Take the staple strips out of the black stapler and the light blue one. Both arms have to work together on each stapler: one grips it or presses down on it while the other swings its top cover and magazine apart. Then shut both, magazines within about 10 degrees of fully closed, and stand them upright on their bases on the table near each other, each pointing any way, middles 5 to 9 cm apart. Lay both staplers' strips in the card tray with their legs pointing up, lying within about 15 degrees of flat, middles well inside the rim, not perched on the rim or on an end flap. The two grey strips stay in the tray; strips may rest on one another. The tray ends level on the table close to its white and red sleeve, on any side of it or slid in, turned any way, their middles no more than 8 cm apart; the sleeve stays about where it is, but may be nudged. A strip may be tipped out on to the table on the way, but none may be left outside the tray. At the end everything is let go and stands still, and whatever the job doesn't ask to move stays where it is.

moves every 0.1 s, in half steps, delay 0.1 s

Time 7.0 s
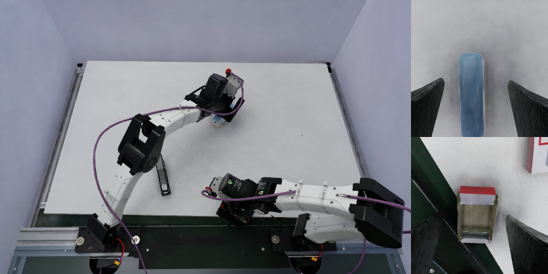C559 R529731311470594516547500588076 L526722413554562557572501431076

L485524496495496504500
L483524496495494504500
L483524496495494504500
R502498504 L485524496495494504500
R502498504 L485524496495496504500
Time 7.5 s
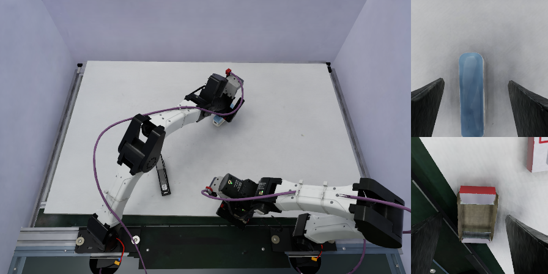C559 R529731311470594516549501587076 L526722413554562557572501431076

R502498504 L485522496495496502500
R500498504 L485522496495496502500
R502498504 L485522496495496502500
R502498504502500499460 L476534495492492506500
R502498504502500499460 L469544494490490507500
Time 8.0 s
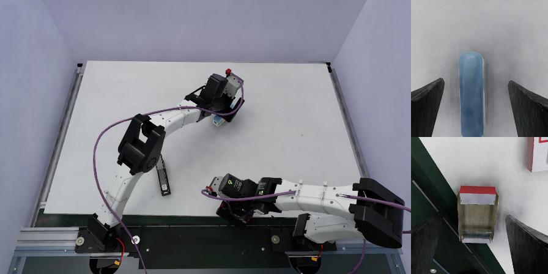C559 R529731311470594516549501587070 L526722413554562557572501431076

R500498504502500499472 L469544494490490507500
R502498504 L474540492490492507500
R500498504 L486520497495494502500
R502498504 L494504501498498501500
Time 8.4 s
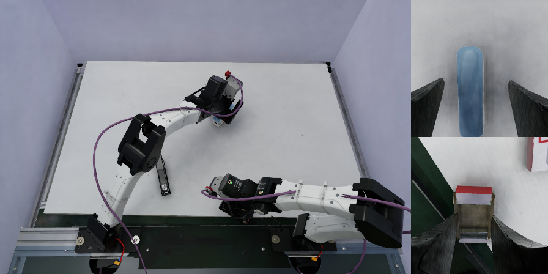C559 R529731311470594516549501587039 L526725412553564556572501431076

R500486504502500499507 L494504501498498501460
R500474504 L494506501498496501460
R492446508502496499500 L493506503498496501460
R485418511502492499500 L491506504498496501463
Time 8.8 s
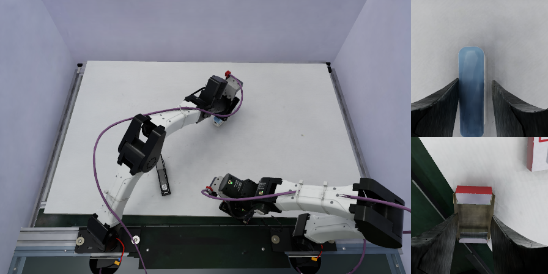C559 R530731310471594516549501587039 L526725412553564556572501431035

R449408524503476503500 L491506504498496501467
R427414534503460501500 L491506504498496501472
R416454539501448497500 L493506503498496501472
R410490539499440494500 L493506503498496501472
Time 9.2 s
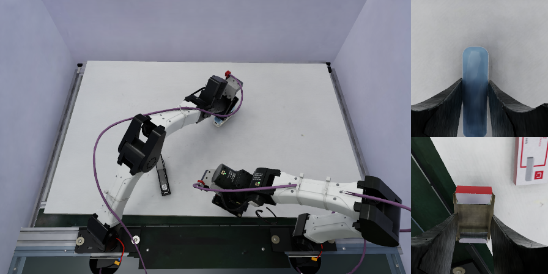C559 R521720314468593515541499591039 L526725412553564556572501431028

R420528537499444498500 L493488503
R423546538500450504500 L493470505
R439548531502464510500 L511444504491490484490
R449542524502476514500 L532420503484486468490
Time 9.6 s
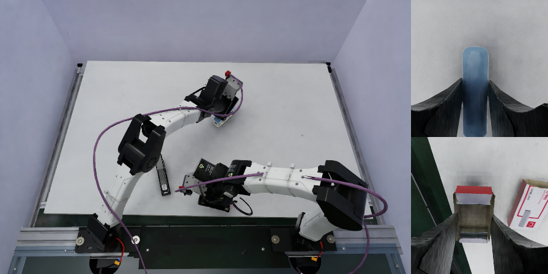C559 R513727318472596505518500598039 L525724411552565555572500431028

R462526519502486514500 L555418502475482448490
R475522513501492513500 L568428496465482435490
R488518507501494506500 L572446490456482430490
R494512507500496504500 L577458491452484425490
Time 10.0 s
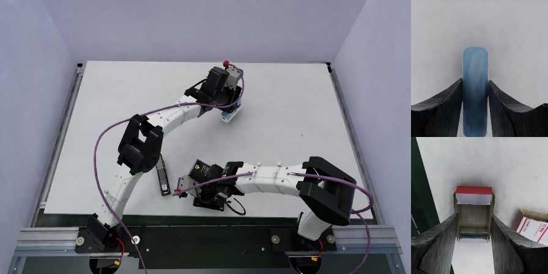C559 R508731320468594505512499599039 L532714411561559553575479437029

R494510507500496504518 L577454492449486424490
R494510507500496504517 L576444493449488422490
R496508506499496503513 L573428492449490422490
R497506503 L568418492448494420490
